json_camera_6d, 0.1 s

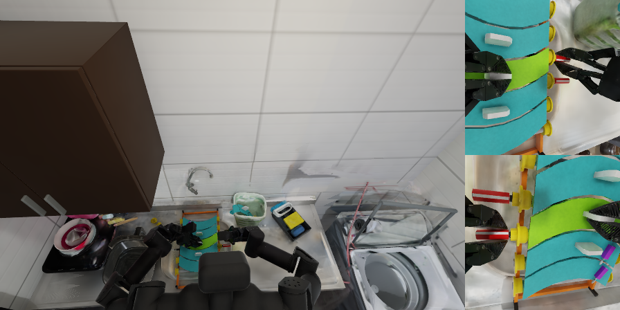R -46 510 1324, -44 36 82, -8 -93 37, 17. L -196 527 1251, 57 54 62, 8 71 -70, 8. Camera 1352, 3 -70 -72
{"right": {"position": [-0.046, 0.510, 1.324], "rotation": [-0.893, -0.098, -0.440, -0.079, -0.927, 0.366], "gripper": 0.017}, "left": {"position": [-0.196, 0.527, 1.251], "rotation": [0.819, -0.448, -0.358, 0.085, 0.712, -0.697], "gripper": 0.008}}

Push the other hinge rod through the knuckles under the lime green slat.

{"right": {"position": [-0.047, 0.511, 1.324], "rotation": [-0.898, -0.139, -0.418, -0.087, -0.874, 0.477], "gripper": 0.000}, "left": {"position": [-0.196, 0.527, 1.250], "rotation": [0.819, -0.448, -0.358, 0.085, 0.712, -0.697], "gripper": 0.025}}
